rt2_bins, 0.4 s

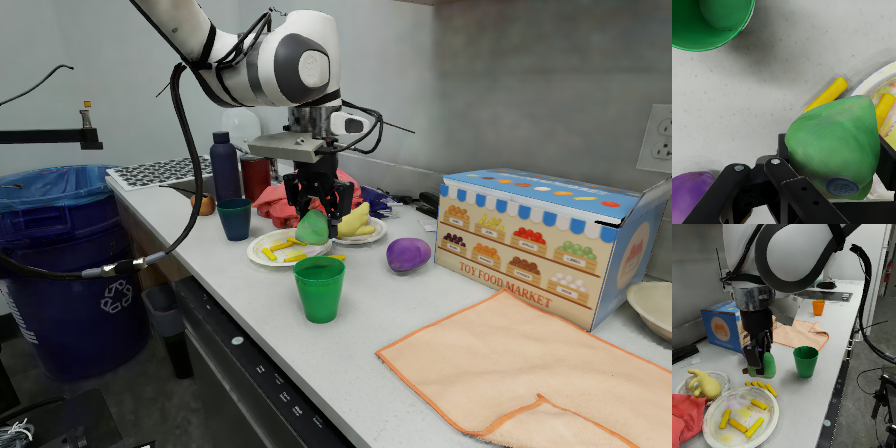R 571 145 89, -2 -1 -100, -17 99 0, 61. Camera 163 -340 351, 63 68 -37, 73 -69 -2

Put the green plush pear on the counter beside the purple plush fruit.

0 130 89 122 128 128 128 194
